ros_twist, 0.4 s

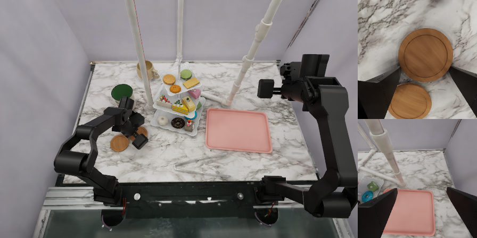R 328 -321 307, 70 -3 -71, -4 -100 1, 84. L 271 249 15, 10 -10 -99, -70 -72 0, 79. Camera -106 44 850, 49 -1 -87, -1 -100 0

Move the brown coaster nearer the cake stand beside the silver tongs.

right_twist: {linear: {x: 0.000, y: 0.000, z: 0.000}, angular: {x: 0.00, y: 0.00, z: 0.00}}
right_gripper: {position: 0.086}
left_twist: {linear: {x: 0.001, y: -0.002, z: 0.019}, angular: {x: 0.00, y: 0.00, z: 0.00}}
left_gripper: {position: 0.073}
